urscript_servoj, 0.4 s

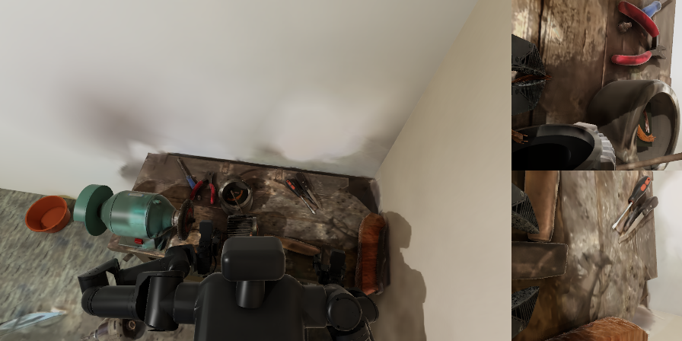R joints 63 -20 -17 -162 -49 41 -37, 248 -292 60, 71 -15 -69, -21 -98 -1, 64. L joints -14 66 -59 -139 78 10 66, 362 177 15, 71 -3 -70, -4 -100 0, 5. Camera -141 -29 1297, 54 3 -84, 3 -100 -1
servoj([1.0942, -0.3540, -0.2908, -2.8246, -0.8493, 0.7243, -0.6374]) # right
rq_move(83) # right
servoj([-0.2458, 1.1569, -1.0211, -2.4183, 1.3673, 0.1801, 1.1511]) # left
rq_move(242) # left

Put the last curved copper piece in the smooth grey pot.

rq_move(81) # right
servoj([-0.2569, 1.3468, -0.9554, -2.5356, 1.4740, 0.1452, 1.1048]) # left
rq_move(255) # left
